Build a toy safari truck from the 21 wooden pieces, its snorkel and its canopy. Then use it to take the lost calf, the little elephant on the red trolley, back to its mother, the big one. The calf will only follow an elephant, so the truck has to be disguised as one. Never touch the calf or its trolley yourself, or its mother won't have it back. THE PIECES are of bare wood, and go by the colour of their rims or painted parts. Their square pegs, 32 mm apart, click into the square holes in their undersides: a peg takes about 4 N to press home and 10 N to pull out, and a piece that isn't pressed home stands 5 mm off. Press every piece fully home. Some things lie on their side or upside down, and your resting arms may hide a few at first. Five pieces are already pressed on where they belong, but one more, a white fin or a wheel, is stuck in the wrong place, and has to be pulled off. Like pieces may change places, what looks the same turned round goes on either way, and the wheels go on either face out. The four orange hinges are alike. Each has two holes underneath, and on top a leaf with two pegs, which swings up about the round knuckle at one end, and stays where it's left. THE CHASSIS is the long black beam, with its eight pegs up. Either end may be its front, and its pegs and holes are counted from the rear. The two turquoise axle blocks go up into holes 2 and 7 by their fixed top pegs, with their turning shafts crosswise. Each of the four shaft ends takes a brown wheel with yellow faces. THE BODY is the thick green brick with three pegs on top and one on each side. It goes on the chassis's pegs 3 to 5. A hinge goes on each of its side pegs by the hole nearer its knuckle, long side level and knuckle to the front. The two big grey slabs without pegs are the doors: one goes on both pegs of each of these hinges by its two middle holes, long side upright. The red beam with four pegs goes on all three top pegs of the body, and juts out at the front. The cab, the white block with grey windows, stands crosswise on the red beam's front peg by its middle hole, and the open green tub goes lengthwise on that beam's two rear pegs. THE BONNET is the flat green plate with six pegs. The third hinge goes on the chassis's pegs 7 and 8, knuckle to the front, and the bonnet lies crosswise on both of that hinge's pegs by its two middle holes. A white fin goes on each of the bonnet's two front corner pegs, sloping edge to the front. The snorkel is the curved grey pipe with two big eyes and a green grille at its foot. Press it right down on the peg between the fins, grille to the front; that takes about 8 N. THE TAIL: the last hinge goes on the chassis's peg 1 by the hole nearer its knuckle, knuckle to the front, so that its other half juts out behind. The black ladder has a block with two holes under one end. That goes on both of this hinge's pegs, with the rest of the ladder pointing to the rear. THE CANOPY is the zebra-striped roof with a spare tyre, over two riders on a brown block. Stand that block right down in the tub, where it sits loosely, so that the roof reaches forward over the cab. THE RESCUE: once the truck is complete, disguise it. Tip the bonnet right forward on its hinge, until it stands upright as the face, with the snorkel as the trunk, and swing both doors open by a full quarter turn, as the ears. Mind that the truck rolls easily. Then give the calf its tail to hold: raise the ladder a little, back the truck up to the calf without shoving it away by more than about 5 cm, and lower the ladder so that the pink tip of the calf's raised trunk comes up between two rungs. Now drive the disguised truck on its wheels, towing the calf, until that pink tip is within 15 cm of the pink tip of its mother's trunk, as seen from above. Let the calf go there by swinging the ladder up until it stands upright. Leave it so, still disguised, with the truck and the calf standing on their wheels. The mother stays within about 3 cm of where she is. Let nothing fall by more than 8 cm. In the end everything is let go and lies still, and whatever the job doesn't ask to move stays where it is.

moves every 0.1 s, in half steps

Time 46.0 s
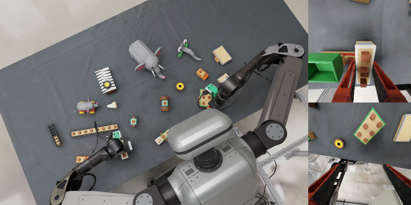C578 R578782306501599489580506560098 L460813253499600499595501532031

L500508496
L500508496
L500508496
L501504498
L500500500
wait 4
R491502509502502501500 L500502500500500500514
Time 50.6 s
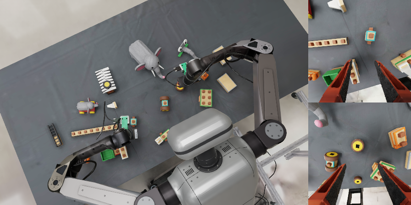C578 R542794336496600501595503532073 L467796274498598518600500507050

R478516511500506500500 L512500532504508502500
R478516511500506500500 L513500530504508502500
R483512507 L511500522502506501500
R486516504500504500500 L507502522
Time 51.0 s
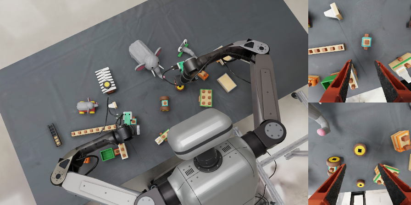C578 R539796339496600502596503529073 L470796279499598519600501503050

R488520505499506497500 L507506524500504500500
R488524505499506497500 L508508527
R489522503499506497500 L510510524
R489520503 L511508522500504500500
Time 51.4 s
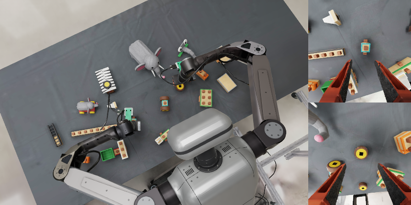C578 R537800340498600501597502525073 L471798284499598519600501502050

R491518504498504499500 L511508517
R495516502 L508510515
R498516499 L506512510
R497516496 L504514509498502499500
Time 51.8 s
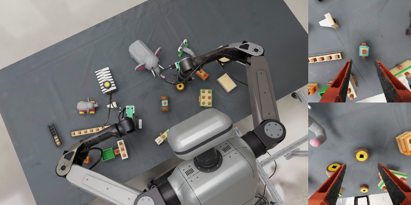C578 R537802341498600501597501523073 L472800287499598518600501501050

R497516496 L502512508
R499514497 L503510506
R499512497 L504510505498500499500
R498512499 L504508505
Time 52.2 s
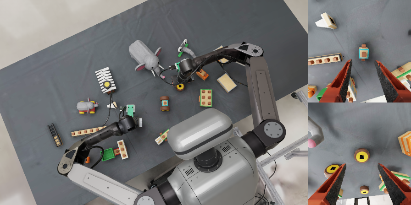C578 R537804340498600501597501523073 L472802288499599517600501501050

R498512499 L503506506
R498510499 L503506504
R499506497 L502506501
R498504499 L502506501
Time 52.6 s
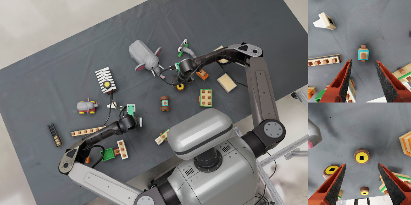C578 R537805340498600501597501523073 L472804289499599517600501501050

L502506501
L502506501
L502504501
L502504501
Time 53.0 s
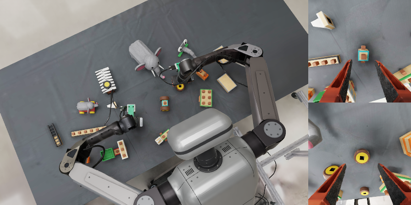C578 R537805341498600501597501523073 L472805289499599517600501501050

L500504500
L500506500
L500504500
L499504502498500499500
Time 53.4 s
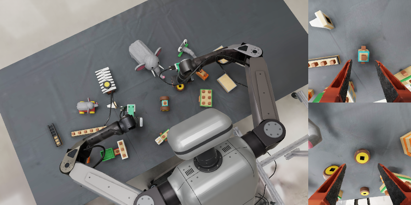C578 R536805340498600501597501523073 L472806289499599517600501501050

L501504503
L502504501
L503504499
L503504499
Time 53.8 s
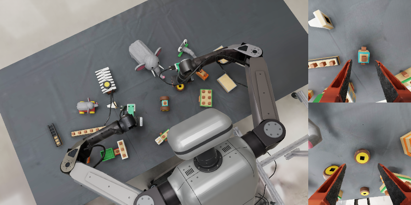C578 R536805340498600501597501523073 L472807289499599516600501502050

hold
hold
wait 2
R500508500 L499512502
R498518499 L501524503
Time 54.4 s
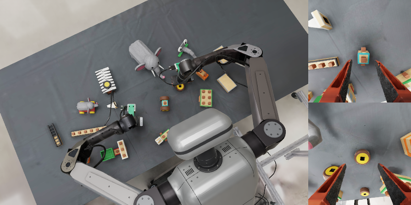C578 R536806341498600501597502523073 L473807290499599516600501501050

R499526497 L500532500501498498500
R500518496 L502518501
R502520496 L499518502
R500524500 L498524504
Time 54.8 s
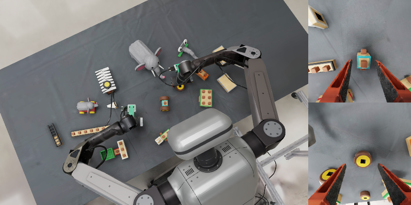C578 R536809341498600501597502523073 L473812290500599517600500502050

R501532498499498497500 L501530503
R502522496 L502518501
R500520496 L500514504
R500524500 L500518504
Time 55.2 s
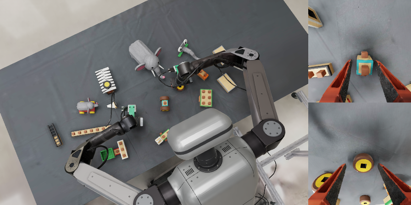C578 R536814341499600501597501524073 L472817291500599517600500502050

R501522498 L501516503
R500520496 L503506499500500500468
R499518497 L499500502502500501468
R501512498500500500466 L500488500500500500479
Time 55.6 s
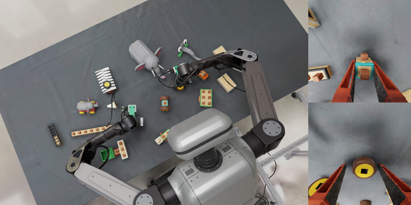C578 R536818341499600501597501524067 L473818291500599517600500502031

R501506498500502500466 L501476498500500500488
R501500498500500500479 L498468499500500500488
R501490498500500500489 L497466501504502500488
R501480498500500500489 L496468500506502501490
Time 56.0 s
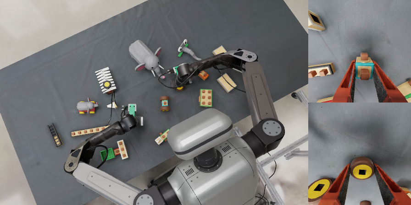C578 R536818340499600501597501524051 L473813291500598519600499501031

R502474501500500500489 L496468498509502500490
R501472503 L498470499509502500490
R498468504501498503490 L498476499512504499490
R501464503503496504490 L502482501514504499490
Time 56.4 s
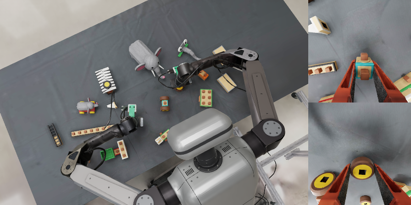C578 R535815339498600500597502525051 L473809291501597524600499499031

R501462503503496504490 L501484498514504499490
R501462503502494505490 L504484497514504499490
R501464503502496505490 L505486496513504498490
R498466499502492505490 L505488496513504498490
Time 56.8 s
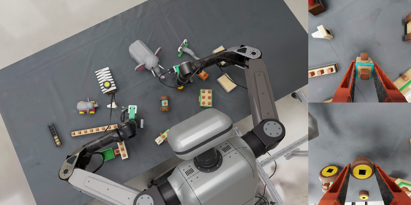C578 R535809339495600501596504529051 L474805292503594535600499495031

R492468494501488507490 L505488496514504496490
R491468488500488509490 L507488495514506496490
R493466487502488510490 L507488495513506498490
R492466489502486508490 L506488497514504499490
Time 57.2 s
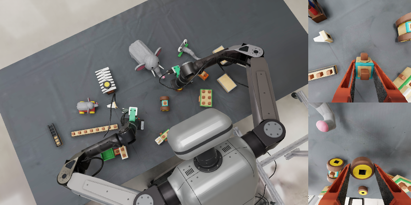C578 R533804336490599500592510537051 L476803292506590544600497491031

R496476495502492505490 L505492496508502498490
R495478493500492504490 L505494496506504497490
R493476487501490507490 L508492498511506497490
R490472485501488507490 L509490496513506498490
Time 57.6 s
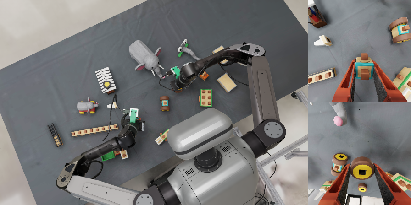C578 R532800333486599499589513543051 L477802292510586550599496488031

R490472485501486507490 L508492493513506498490
R488472484502486508490 L508490498514506496490
R491478488502490505490 L505494496508504498490
R491478486502490505490 L505492496508504498490
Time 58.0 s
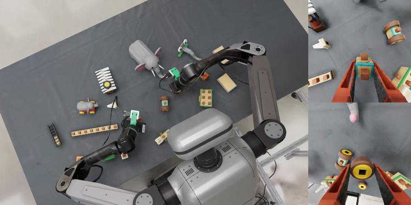C578 R530797331482598498585516550051 L479801292513582555599495484031

R490476485501490507490 L508492498509506496490
R488472480501486507490 L509492496510506494490
R487474482501486507490 L506492497512506495490
R485474481501486507490 L507492495511508497490
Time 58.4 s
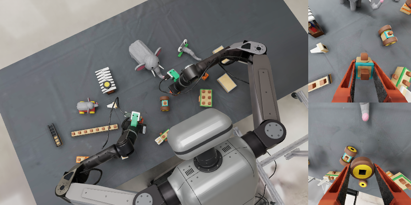C578 R528793328478597497580520557051 L481799292519577561597493479031

R489478483502490505490 L505494496508506498490
R489478483502490505490 L506494497509504496490
R488478480502488505490 L508494498509506496490
R485476478501486507490 L509494496510508494490
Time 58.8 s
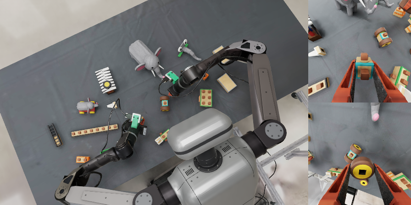C578 R526790324474597496575523562051 L483798292524572565596492474031

R484474475501484507490 L508492498510506494490
R485474476502486505490 L505496496509506496490
R489478483502488505490 L504496497508506498490
R488480480502488505490 L504496497509504496490
